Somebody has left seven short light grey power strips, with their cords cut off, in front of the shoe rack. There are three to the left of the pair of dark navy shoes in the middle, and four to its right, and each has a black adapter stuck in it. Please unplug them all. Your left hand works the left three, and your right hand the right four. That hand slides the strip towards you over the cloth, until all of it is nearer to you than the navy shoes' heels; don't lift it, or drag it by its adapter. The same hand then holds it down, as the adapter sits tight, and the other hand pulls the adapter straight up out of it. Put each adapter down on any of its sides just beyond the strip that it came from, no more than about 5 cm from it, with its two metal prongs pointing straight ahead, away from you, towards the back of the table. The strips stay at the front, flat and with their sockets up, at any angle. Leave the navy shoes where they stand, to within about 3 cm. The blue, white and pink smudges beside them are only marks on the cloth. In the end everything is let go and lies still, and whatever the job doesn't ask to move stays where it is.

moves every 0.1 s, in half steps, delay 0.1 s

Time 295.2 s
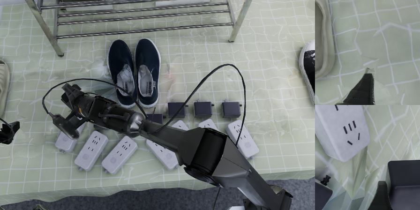C567 R440689335447571547442429541056 L395684317514574566598499481074

R501506510520472463500
R503506510520472463500
R503512510520472461500
R505516510520472461500
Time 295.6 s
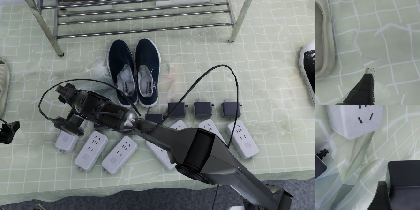C567 R439691338453574548425438523056 L395684317513574566598499481074

R508534508520474461500
R508548506518474463500
R506538502512482473500
R504534496507490482500
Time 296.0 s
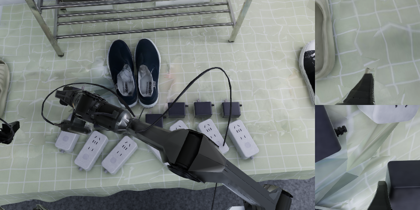C567 R440695340460577549413451507056 L395684317513574566598500481074

R502528494503494488500
R500526492502496492500
R498528492500498494500
R496520492
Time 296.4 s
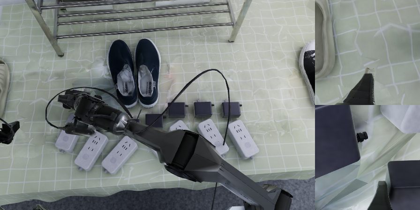C567 R441702341464579549409458502056 L395684317513574566598500481074

R496516492
R496514494
R496516494
R496516494
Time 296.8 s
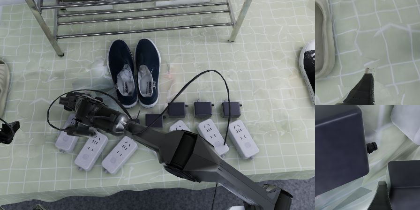C567 R441705341464580549409459501056 L395684317513574566598500481074

R496516494500500498500
R498510492
R498504492
R496498494
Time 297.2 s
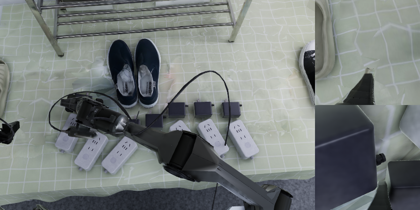C567 R441708341465580549409459501056 L395684317513574566598500481074

R496498494
R496496494
R496496494
R498494494
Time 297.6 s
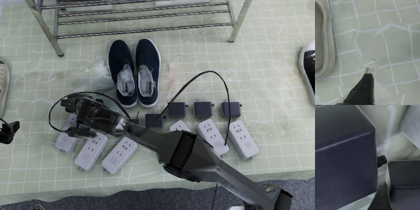C567 R440708341465580549409459501056 L395684317513574566598500481074

R500496496
hold
hold
hold
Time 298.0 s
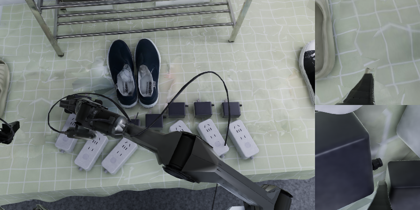C567 R440708340465580549409459501056 L395684317513574566598500481074

R500492500500500498515
R496486500500500500515
R496470498502498502509
R498466496
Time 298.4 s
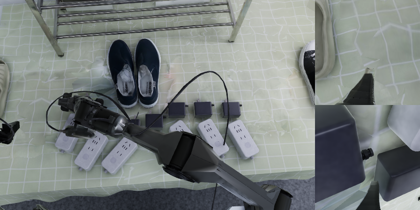C567 R439705340464579550409458501069 L395684317513574566598500481074

R510440493500502504500
R521408491498508508500
R555406493491520511500
R586418499483532511500
